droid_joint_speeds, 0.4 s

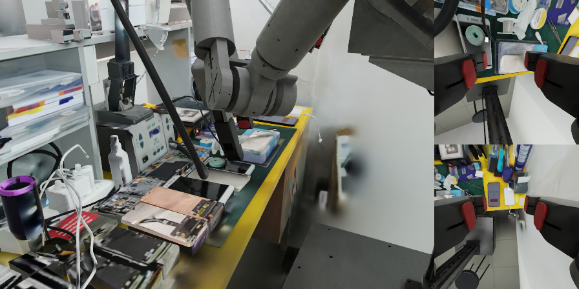R joints 102 66 75 116 -25 55 -4, 293 -437 270, 31 2 -95, 1 -100 -2, 106. L joints -126 -108 131 -98 -37 118 -76, 352 33 67, -11 -39 -91, 12 -92 38, 106. Camera -9 860 438, 43 -81 -39, -88 -47 0

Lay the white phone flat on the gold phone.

[0.00, 0.00, 0.00, 0.00, 0.00, 0.00, 0.00, 0.00, 0.00, 0.11, 0.06, 0.01, -0.08, -0.12, -0.01, 0.00]
